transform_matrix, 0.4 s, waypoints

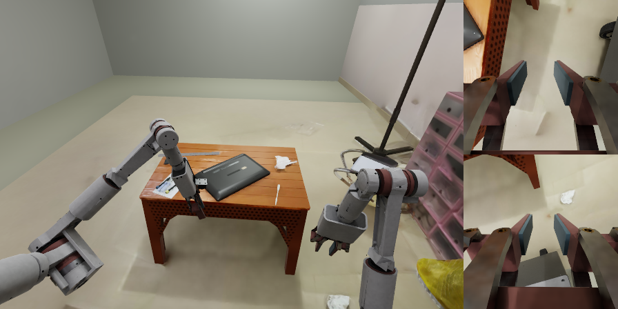R 480 -261 97, 23 -7 -97, -32 -95 -1, 29. L 610 101 102, 4 -25 -97, -99 -17 0, 36. Base. Camera 109 -1 655, 83 0 -55, 1 -100 1
right matrix: 0.917 -0.324 0.230 0.480 -0.316 -0.946 -0.072 -0.261 0.241 -0.007 -0.970 0.097; gripper: 0.029
left matrix: 0.165 -0.985 0.042 0.610 -0.954 -0.170 -0.247 0.101 0.250 0.001 -0.968 0.102; gripper: 0.036
base: 0.000 0.000 0.000

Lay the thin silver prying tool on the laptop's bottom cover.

right matrix: 0.917 -0.325 0.230 0.480 -0.317 -0.946 -0.072 -0.261 0.241 -0.007 -0.971 0.097
left matrix: 0.165 -0.985 0.042 0.611 -0.954 -0.170 -0.247 0.101 0.250 0.001 -0.968 0.103
base: 0.019 0.002 0.004
